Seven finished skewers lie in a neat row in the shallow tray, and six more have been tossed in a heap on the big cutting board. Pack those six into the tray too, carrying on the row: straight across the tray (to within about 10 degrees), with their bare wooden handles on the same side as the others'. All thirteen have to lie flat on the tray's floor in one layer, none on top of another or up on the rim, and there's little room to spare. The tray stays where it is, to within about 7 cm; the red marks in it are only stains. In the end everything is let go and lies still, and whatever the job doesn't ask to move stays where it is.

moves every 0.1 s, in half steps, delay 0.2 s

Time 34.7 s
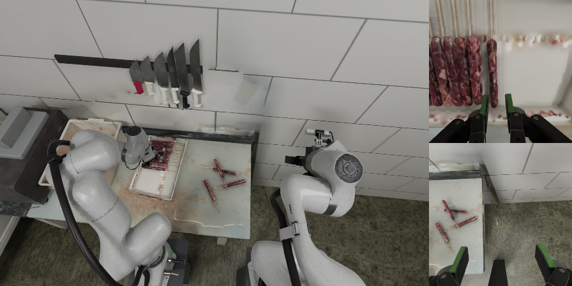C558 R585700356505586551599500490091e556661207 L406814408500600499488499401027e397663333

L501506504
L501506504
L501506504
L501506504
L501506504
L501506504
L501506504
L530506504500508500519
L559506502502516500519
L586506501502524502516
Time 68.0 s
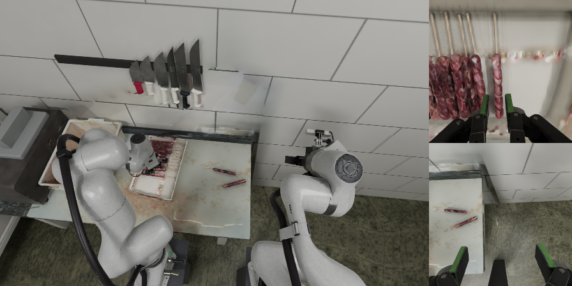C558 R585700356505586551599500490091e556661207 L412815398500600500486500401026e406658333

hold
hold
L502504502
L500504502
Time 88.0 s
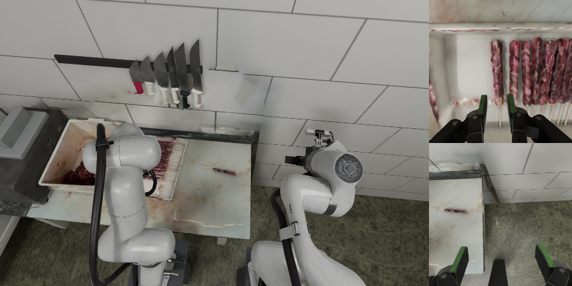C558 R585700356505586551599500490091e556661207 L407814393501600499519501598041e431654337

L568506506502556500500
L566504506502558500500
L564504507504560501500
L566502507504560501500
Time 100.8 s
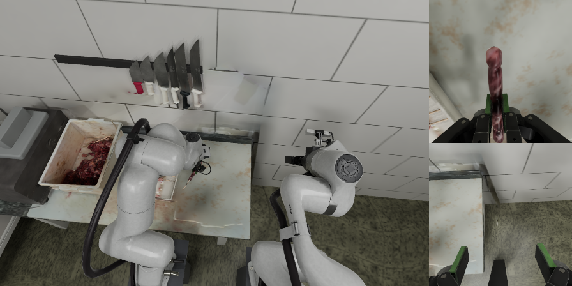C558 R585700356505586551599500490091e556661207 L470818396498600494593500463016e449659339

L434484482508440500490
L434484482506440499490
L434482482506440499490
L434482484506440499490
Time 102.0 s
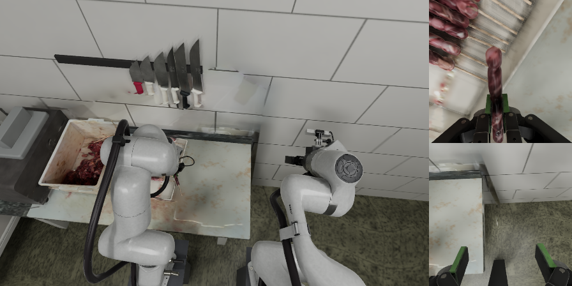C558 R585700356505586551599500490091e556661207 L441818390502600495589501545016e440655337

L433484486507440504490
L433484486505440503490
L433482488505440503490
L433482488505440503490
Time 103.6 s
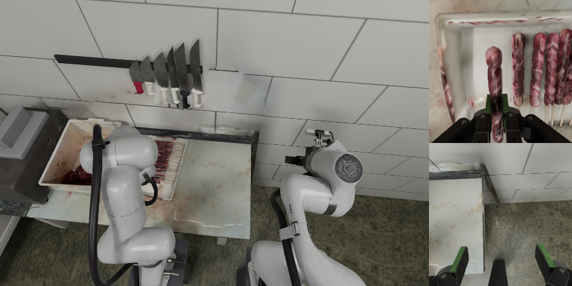C558 R585700356505586551599500490091e556661207 L405821381503600497516502599016e426657339

L491568514505498503490
L491566514505498503490
L487564514505498503490
L485546513505500505490
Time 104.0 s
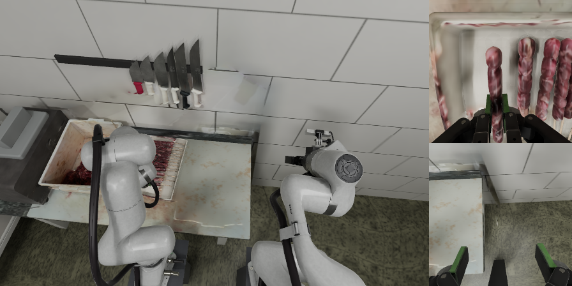C558 R585700356505586551599500490091e556661207 L406830381503600497515502599016e423663344

L487528514505500505490
L491514525505500503490
L493506533505500503490
L494502538505498503490
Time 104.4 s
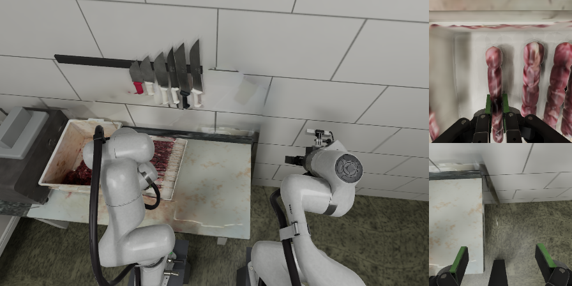C558 R585700356505586551599500490091e556661207 L405834382503600497515502599016e421667347

L497502536
L499504526
L499504516
L496506509
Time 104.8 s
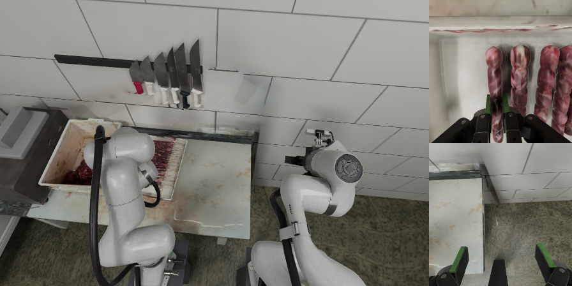C558 R585700356505586551599500490091e556661207 L405834386503600499516500599016e422668347

L495504505
L493506505500496502514
L493506505500496502510
L495506505500496502510
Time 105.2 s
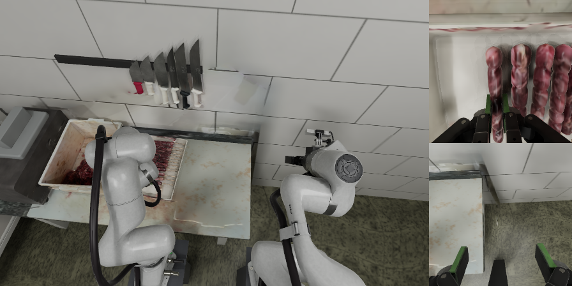C558 R585700356505586551599500490091e556661207 L405834386503600499516500599020e422669348

L497504504
L500482502
L502460500
L502426500
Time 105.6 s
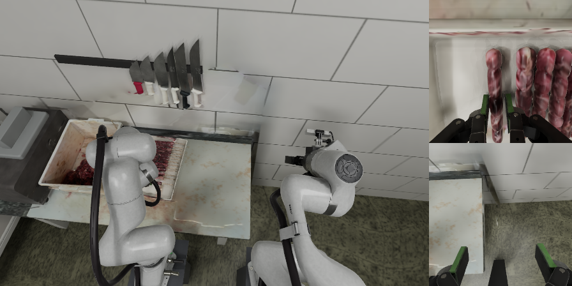C558 R585700356505586551599500490091e556661207 L404834387502600499515501599026e423668347

L504396499
L505366495502500498540
L509348486500500498540
L511344478500500498540
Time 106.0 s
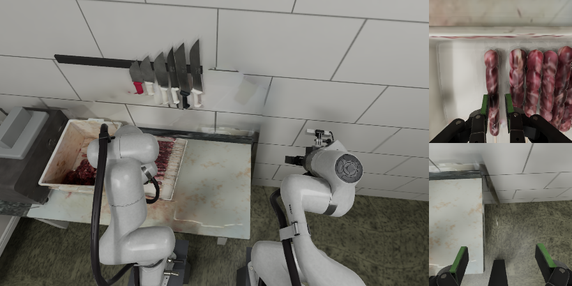C558 R585700356505586551599500490091e556661207 L403824390501600500514500599033e428661342

L512348470500500500540
L511370468500502500540
L511392466498502500535
L511430466498502498526
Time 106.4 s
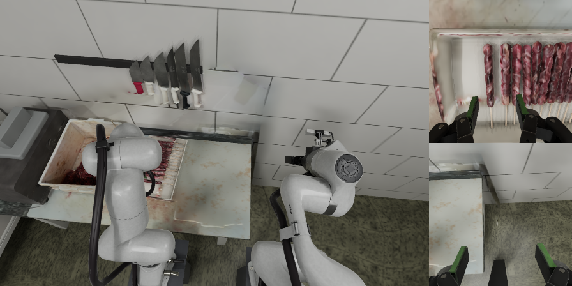C558 R585700356505586551599500490091e556661207 L403804391501600500514500599069e432649330

L508458469498500500517
L506480471498500500508
L503490474
L502492478
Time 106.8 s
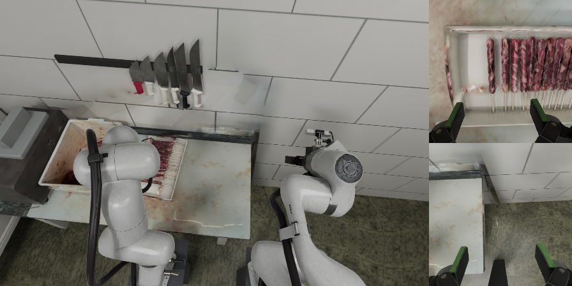C558 R585700356505586551599500490091e556661207 L404798390502600500514499599091e433645324

L502490480
L501490484
L502488488
L501492494
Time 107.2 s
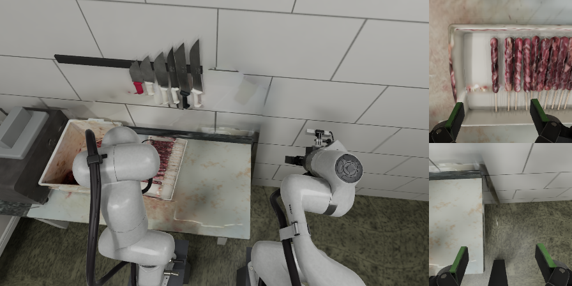C558 R585700356505586551599500490091e556661207 L404798388501600499514501599091e433644322

L500494498
hold
hold
L498504502
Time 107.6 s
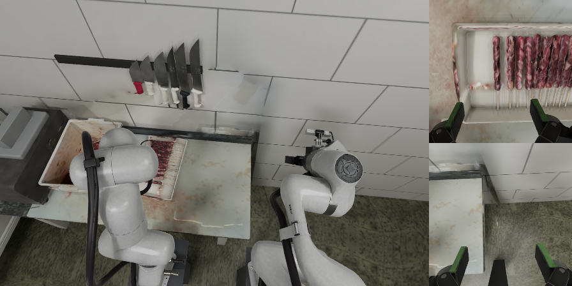C558 R585700356505586551599500490091e556661207 L405797387502600500514500599091e432643321

L498504502
L498504502
L498504502
L498504502
L498504502
L498504502
L500504502
L500504502
L500504502
L500504502
L500504502
L499502504
L501500504
L499500506
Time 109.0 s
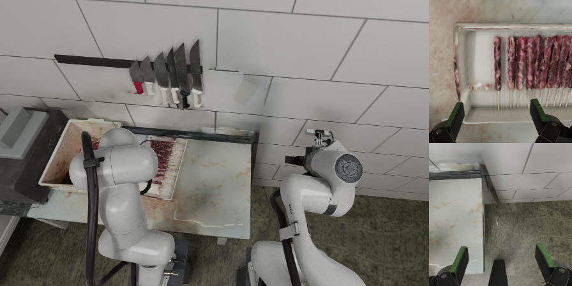C558 R585700356505586551599500490091e556661207 L405797386502600499514501599091e432643321

L499500506
hold
hold
hold
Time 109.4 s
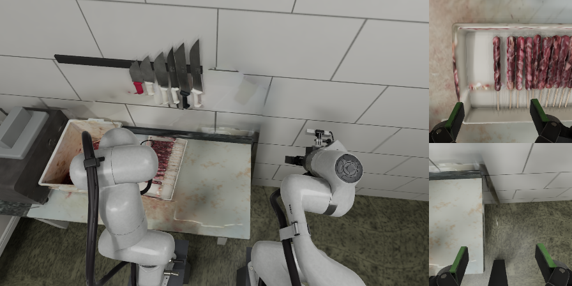C558 R585700356505586551599500490091e556661207 L405797387502600499514500599091e432643321

hold
hold
hold
hold
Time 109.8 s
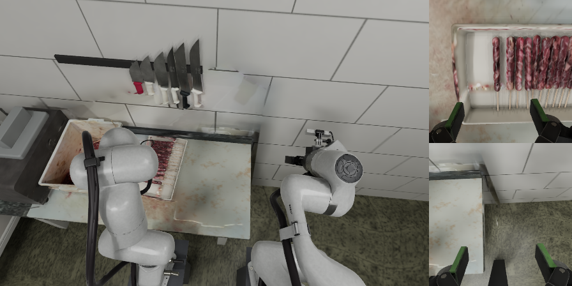C558 R585700356505586551599500490091e556661207 L404797387501600499514500599091e432643321

done
